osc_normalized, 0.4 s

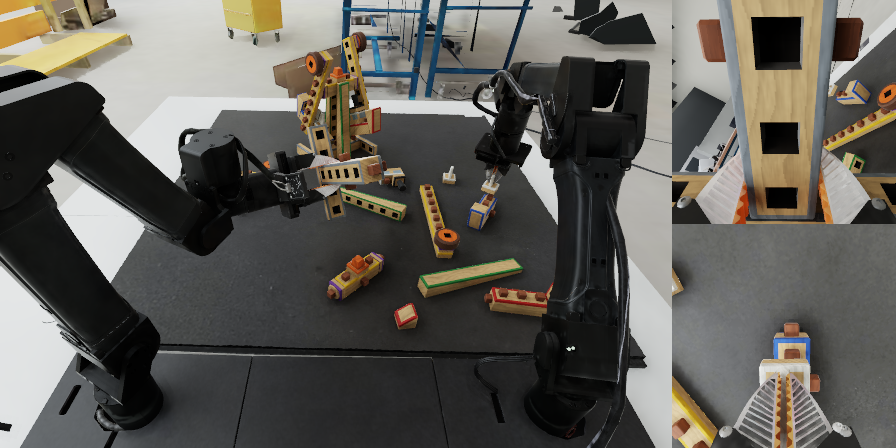R 507 -356 98, 19 -11 -97, -57 -82 -2, 5. L 289 23 239, 43 -90 1, -46 -23 -86, 31. Camera -218 11 557, 77 0 -64, 1 -100 1

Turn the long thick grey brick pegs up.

[0.002, -0.003, 0.007, 0.004, 0.003, 0.000, 1.00, 0.000, 0.000, 0.000, 0.000, 0.000, 0.000, 0.57]
